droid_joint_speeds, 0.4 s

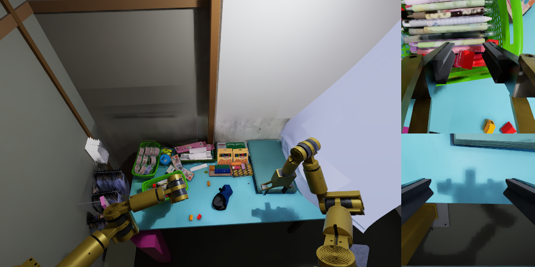R joints -47 42 86 -100 57 135 28, 436 -451 151, 3 1 -100, 2 -100 -1, 91. L joints 17 108 -17 -45 -41 94 -85, 529 70 78, 35 8 -93, 21 -98 -1, 38. Camera -41 -56 1217, 65 -2 -76, -5 -100 -1

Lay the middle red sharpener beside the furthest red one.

[0.00, 0.00, 0.00, 0.00, 0.00, 0.00, 0.00, 0.00, -0.01, -0.05, 0.14, -0.06, -0.12, -0.03, -0.07, 0.80]
